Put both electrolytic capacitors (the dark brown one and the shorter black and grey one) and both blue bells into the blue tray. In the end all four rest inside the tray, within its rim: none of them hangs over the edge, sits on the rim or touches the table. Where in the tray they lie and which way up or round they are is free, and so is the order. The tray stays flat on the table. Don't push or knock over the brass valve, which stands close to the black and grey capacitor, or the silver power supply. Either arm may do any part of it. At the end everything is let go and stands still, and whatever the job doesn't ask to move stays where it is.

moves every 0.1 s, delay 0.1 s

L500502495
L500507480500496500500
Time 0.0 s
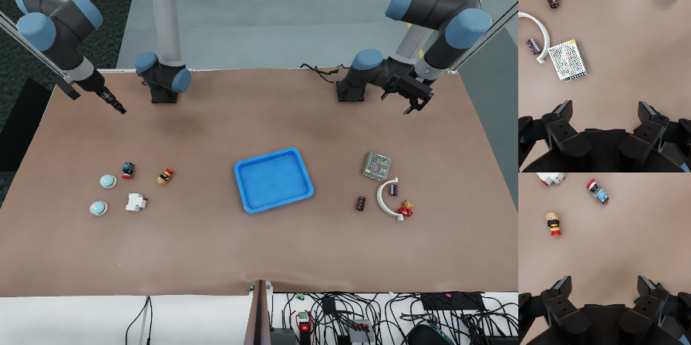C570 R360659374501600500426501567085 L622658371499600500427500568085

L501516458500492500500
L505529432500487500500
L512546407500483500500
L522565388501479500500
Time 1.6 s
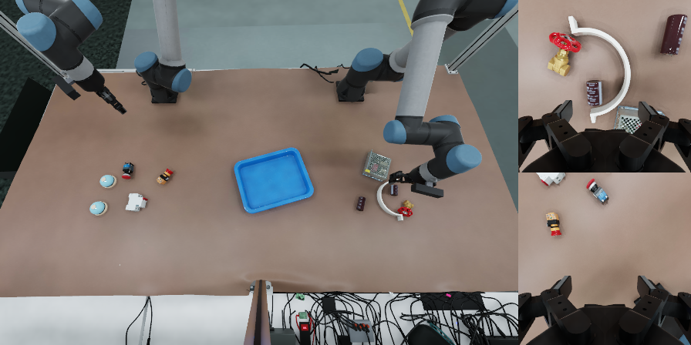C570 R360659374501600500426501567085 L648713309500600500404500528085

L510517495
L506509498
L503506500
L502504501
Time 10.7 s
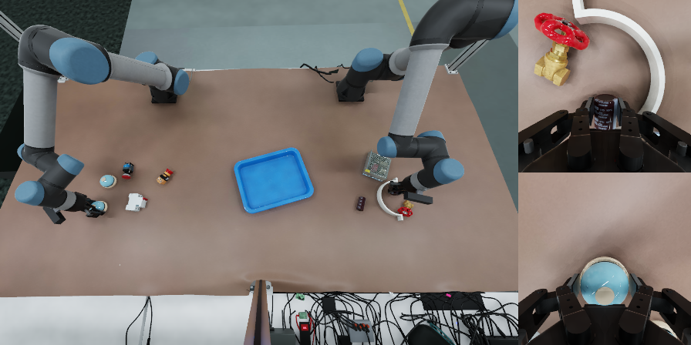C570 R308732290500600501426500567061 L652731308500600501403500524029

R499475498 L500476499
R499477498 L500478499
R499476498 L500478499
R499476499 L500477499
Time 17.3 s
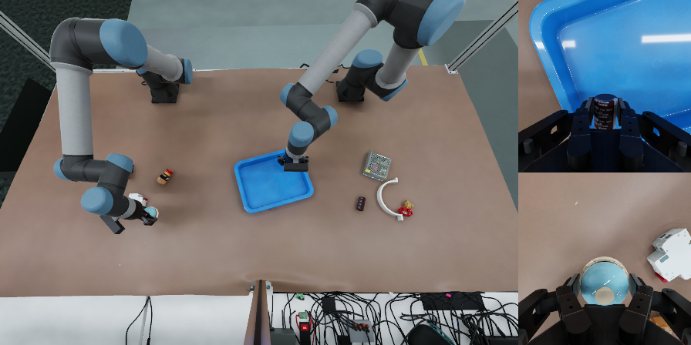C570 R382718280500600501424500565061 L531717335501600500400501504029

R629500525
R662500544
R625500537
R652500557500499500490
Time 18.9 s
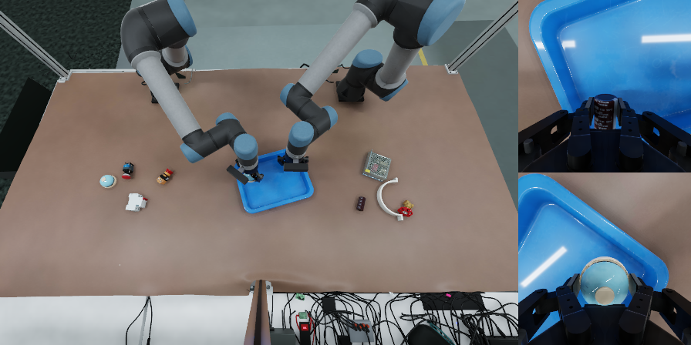C570 R486720325500600501422499563061 L531717335501600500400501504029

R506498503
R504498501
R502498500
hold
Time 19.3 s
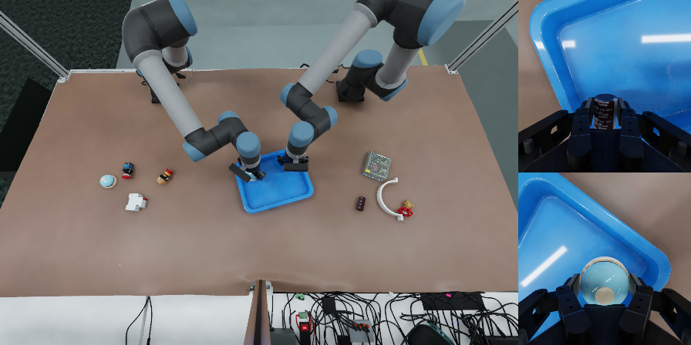C570 R488719326500600501422500563061 L531717335501600500400501504029

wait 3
R499505500 L499505499
R499510500 L498510499
R499514500 L498514499
R499516501 L498516499
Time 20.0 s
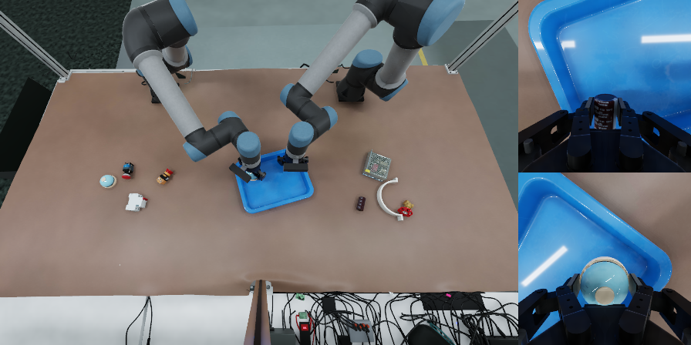C570 R488720326500600500422500563061 L531718335500600499400500504029

R499517501 L499517500
R499517501 L499517500
R499516501 L500517501
R499515501 L500516501
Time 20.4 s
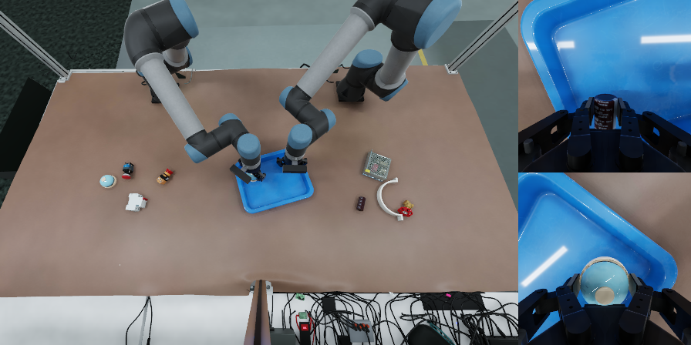C570 R488723326500600500422500563061 L531721335500600499400500504029

R499514501 L501516502
R499513501 L501515502
R499511501 L501513502
R499510501 L501512502
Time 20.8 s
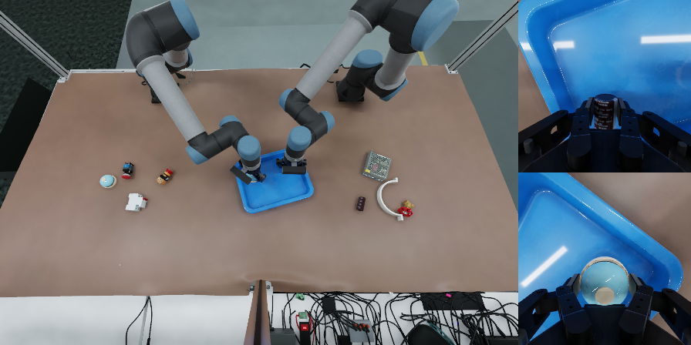C570 R488726326500600500422500563061 L530724335500600499400500504029

R499509501 L501511502
R499509501 L501510502
R499509501 L501510502
R499508501 L501510502
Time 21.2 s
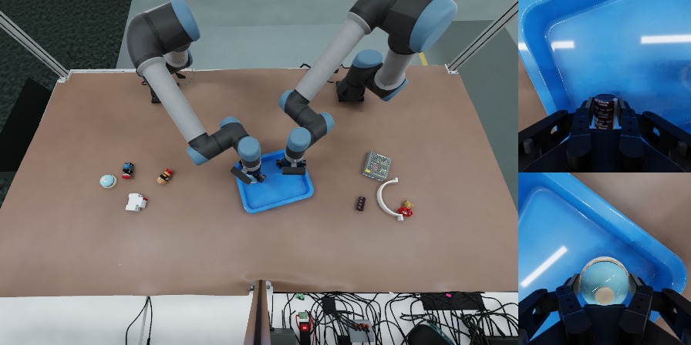C570 R488728326500600500422500563061 L530725335500600499400500504029

R499508501 L501509502
R499507501 L501509502
R499507501 L501508502
R499507501 L501508502
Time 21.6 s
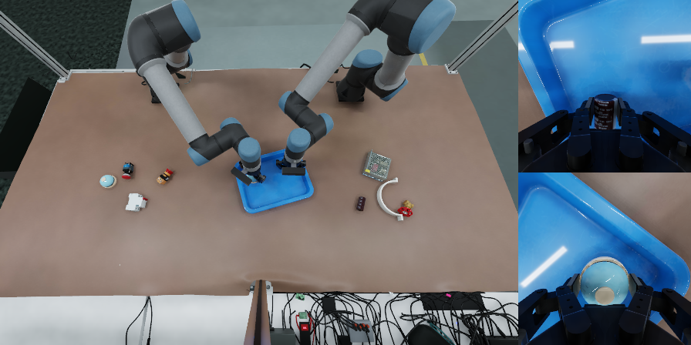C570 R488729326500600500422500563061 L530727335500600499400500504029

R498507501 L501508502
R498507501 L501508502
R498507501 L501508502
R499507501 L501508502
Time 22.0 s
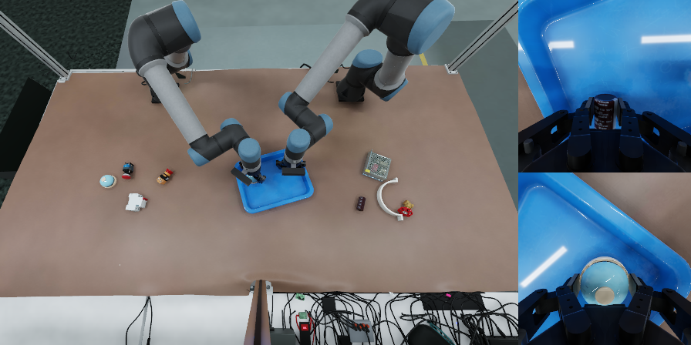C570 R488730326500600500422500563061 L530728335500600499400500504029

R499507501 L501509502
R499507501 L501509502
R499506501 L501508502
R499505501 L501506502
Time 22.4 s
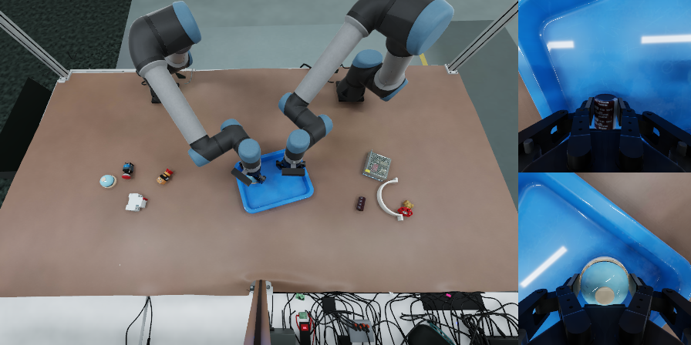C570 R488731326500600500422500563061 L530729335500600499400500504029

R498504501 L501505502
R498503501 L501504502
R499502501 L501504502
R499502501 L501503501
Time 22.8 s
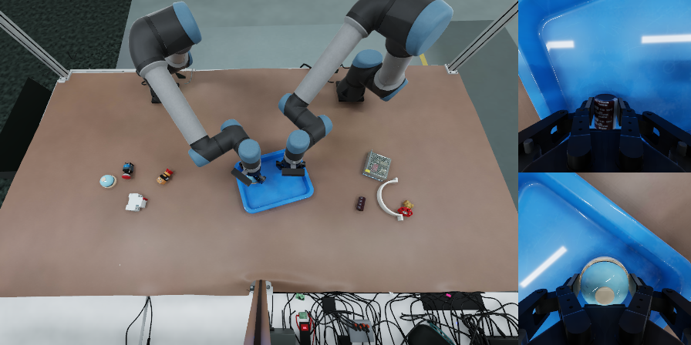C570 R488732326500600500422500563061 L531730335500600499400500504029

L500502501
hold
hold
R500499500500500500523 L500499500500501501524
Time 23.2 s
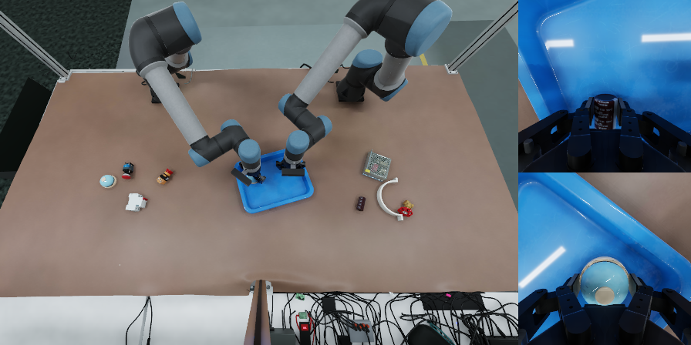C570 R488732326500600500422500563061 L531730335501600500400501504029

R500499500500500500523 L500498500500501501524
R500498500500500500523 L500498499500501501524
R500498500500500500523 L500498499500500500524
R500492500500500500517 L500491499500500500517
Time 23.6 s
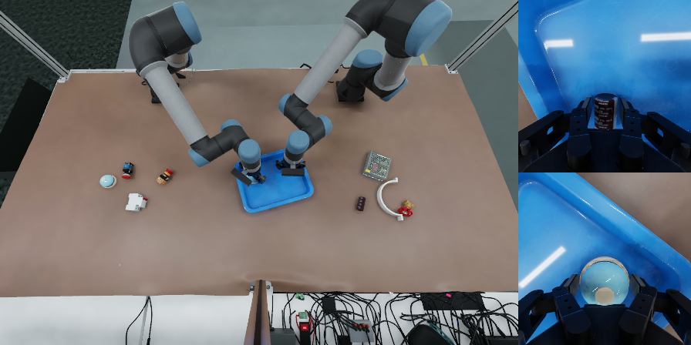C570 R488732326500600500422500563075 L531731335500600500400500505043

R500486500 L500485499
R500480499 L500480499
R500475499 L500476498
R501472498 L500474498
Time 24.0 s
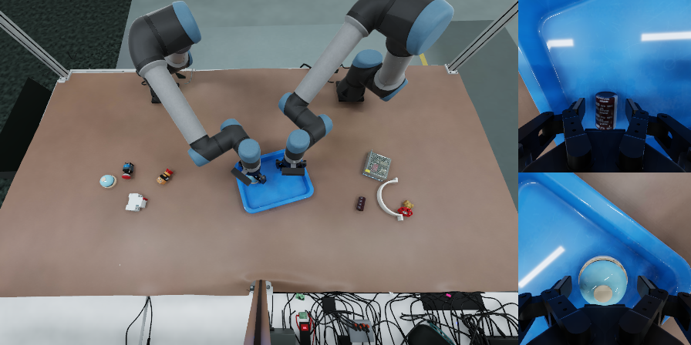C570 R488731327500600501422499563084 L531728336501600500400501505053

R501470498 L499472498
R501469498 L499472498
R501468498 L499472498
R501474498 L499478498
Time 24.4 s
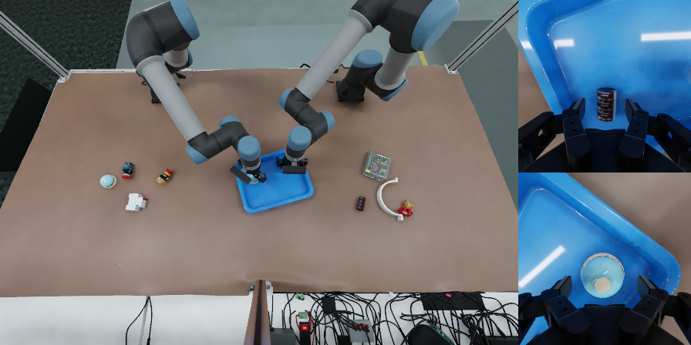C570 R488725327500600501422499563084 L531723336501600500400501505053

R501480498 L499484498
R501486498 L499489498
R501490498 L499493498
R501492498 L499495498
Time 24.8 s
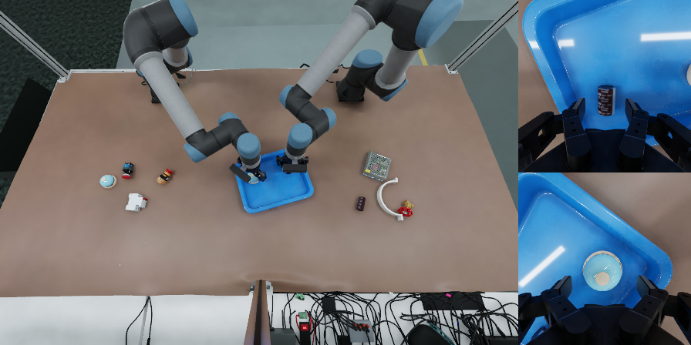C570 R488721327500600501422499563084 L531719335501600500400501505053

R501495498 L499497499
R501498499
hold
hold
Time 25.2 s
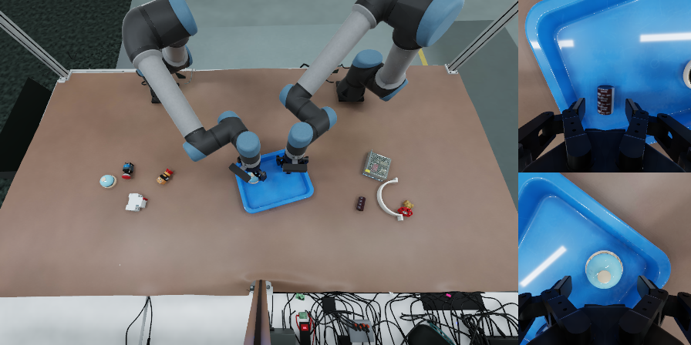C570 R488719326500600500422500563084 L531718335500600500400500505053

R500502500 L500502500
R500502500
R500502500
R500502500 L501502500
R500502500 L501502501
R500502500 L501502501
R500502500 L501502501
R500502500 L504502498
L514502489500502500500
L528501475500504500500
L547500460500507500500
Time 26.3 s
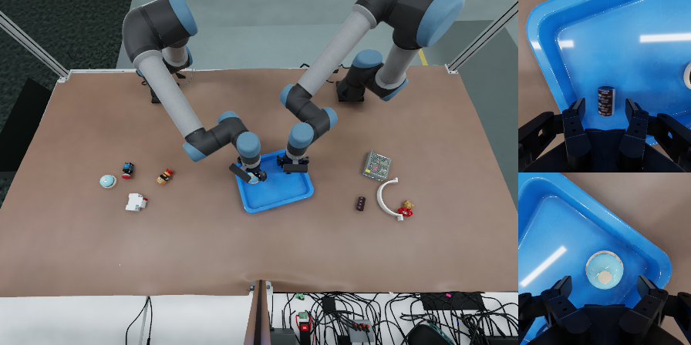C570 R488720326500600500422500563084 L532718334500600500400500505053

L566499446500510500500
L585498435500512500500
L602498428500514500500
L583498443500511500500
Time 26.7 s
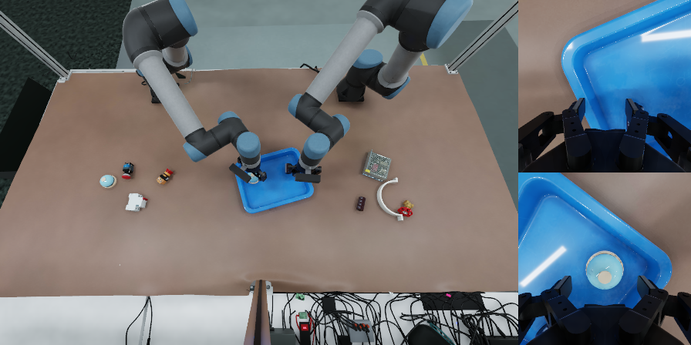C570 R488720326500600500422500563084 L546718323500600500401500512053

L593498444500512500500
L602497446500513500500
L615497446500514500500
L593497458500512500500
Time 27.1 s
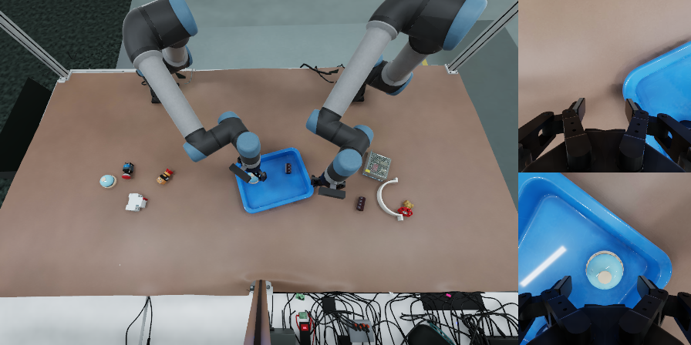C570 R488720326500600500422500563084 L569718308500600500403500522053

L596498462500512500500
L595498467500511500500
L594498471500511500500
L587498476500510500500
